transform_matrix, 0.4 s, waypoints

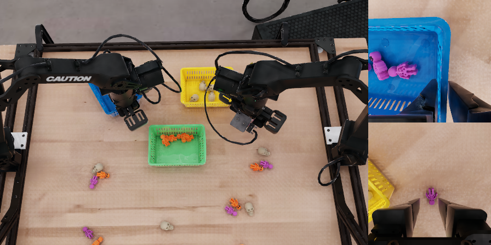R 111 -203 41, 1 -1 -100, -59 -80 0, 29. L 149 143 50, 13 8 -99, -86 -50 -15, 5. Camera -271 -28 1006, 36 0 -93, -2 -100 -1
right matrix: 0.805 -0.593 0.012 0.111 -0.593 -0.805 -0.008 -0.203 0.015 -0.001 -1.000 0.041; gripper: 0.029
left matrix: 0.501 -0.856 0.128 0.149 -0.866 -0.495 0.076 0.143 -0.002 -0.149 -0.989 0.050; gripper: 0.005

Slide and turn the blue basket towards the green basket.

right matrix: 0.810 -0.586 0.011 0.111 -0.586 -0.810 -0.011 -0.203 0.016 0.002 -1.000 0.037; gripper: 0.030
left matrix: 0.371 -0.919 0.136 0.139 -0.929 -0.366 0.062 0.133 -0.008 -0.149 -0.989 0.050; gripper: 0.000
